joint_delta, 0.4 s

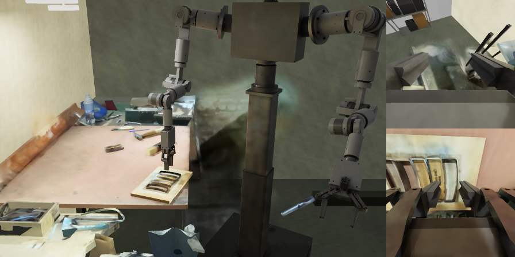R joints 98 -92 -78 -82 4 89 85, 399 -357 72, -1 -1 -100, -98 -20 1, 37. L joints 78 95 -98 -84 10 47 -17, 695 487 220, 74 1 -67, 2 -100 2, 74. Torso joints 422. Base. Head -17 60. Camera 1685 568 852, -80 -49 -34, -52 86 0

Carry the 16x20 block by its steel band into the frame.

R440572526434584528395518 B500500500 E501499
